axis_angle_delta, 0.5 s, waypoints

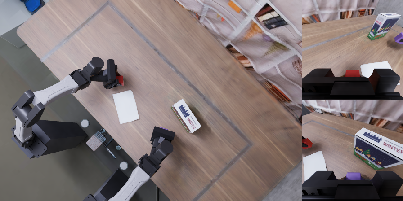R 495 -183 87, 69 36 -63, 47 -88 2, 38. L 519 148 48, 60 -57 -57, -61 -78 13, 38. Camera 463 -128 1437, 7 7 -99, 72 -70 0

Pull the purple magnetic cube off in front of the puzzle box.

right position: -0.5 -0.2 -6.3; rotation: -0.10 0.82 -0.56 5.2; gripper: 0.0
left position: 1.2 0.5 -2.4; rotation: 0.42 -0.89 0.16 8.1; gripper: 0.0
